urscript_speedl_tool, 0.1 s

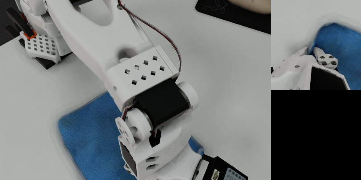R 34 333 79, 9 98 -15, -86 15 48, 11. Camera 352, 3 84 54, 100 -3 0

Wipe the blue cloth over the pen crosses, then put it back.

speedl(in_tool([0.027, 0.055, -0.004, -0.11, -0.02, 0.02]), a=5)
rq_move(255)
